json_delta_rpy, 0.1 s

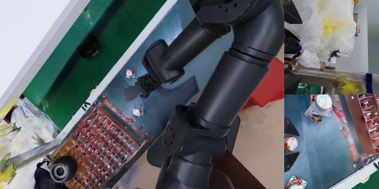R 240 -299 32, 31 31 -90, 69 -72 -1, 33. L 481 349 240, 94 -23 -25, -24 -97 -2, 108. Camera 94 -336 853, 16 6 -99, -96 -24 -17

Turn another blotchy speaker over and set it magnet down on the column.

{"right": {"position": {"x": 1.9, "y": 0.6, "z": -1.2}, "rotation": {"roll": -3.0, "pitch": 3.2, "yaw": -0.3}, "grip": 0.00}}
